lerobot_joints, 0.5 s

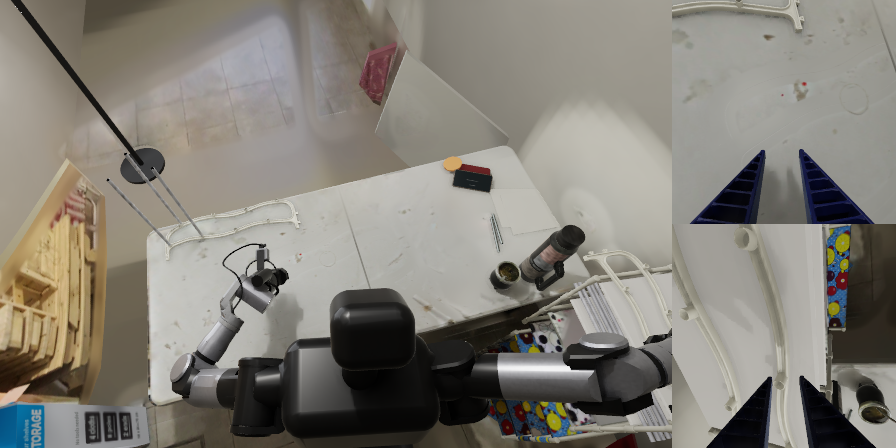R joints -52 -126 104 -46 -155 62 12, 53 -804 389, 4 -30 -95, 0 95 -30, 27. L joints -14 49 -18 -116 34 66 48, 428 244 141, 58 -14 -80, 0 -98 17, 34. Camera -90 33 1447, 47 -1 -88, -6 -100 -2
{"right_j1.pos": -51.9, "right_j2.pos": -125.6, "right_j3.pos": 104.0, "right_j4.pos": -45.7, "right_j5.pos": -154.6, "right_j6.pos": 62.3, "right_j7.pos": 12.5, "right_grip.pos": 27, "left_j1.pos": -14.0, "left_j2.pos": 49.4, "left_j3.pos": -18.4, "left_j4.pos": -116.1, "left_j5.pos": 33.8, "left_j6.pos": 65.7, "left_j7.pos": 48.0, "left_grip.pos": 33}

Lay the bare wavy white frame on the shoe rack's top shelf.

{"right_j1.pos": -33.9, "right_j2.pos": -148.8, "right_j3.pos": 87.0, "right_j4.pos": -90.7, "right_j5.pos": -146.9, "right_j6.pos": 37.7, "right_j7.pos": 29.3, "right_grip.pos": 37, "left_j1.pos": -14.0, "left_j2.pos": 49.4, "left_j3.pos": -18.4, "left_j4.pos": -116.1, "left_j5.pos": 33.8, "left_j6.pos": 65.7, "left_j7.pos": 48.0, "left_grip.pos": 33}
